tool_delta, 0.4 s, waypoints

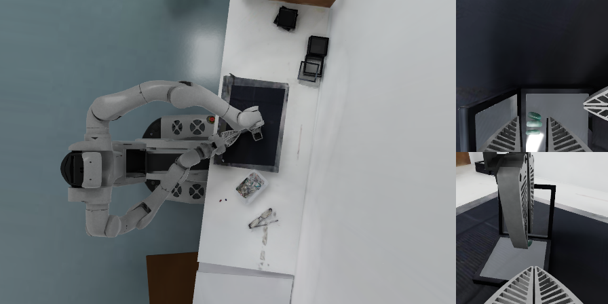R 58 1979 43, 76 50 42, 48 0 -88, 0. L 117 1971 94, 1 100 -1, -94 1 -34, 29. Camera 2003, 0 100 -3, 100 0 0

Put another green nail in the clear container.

R500500500500500500501 L499501509500500501501
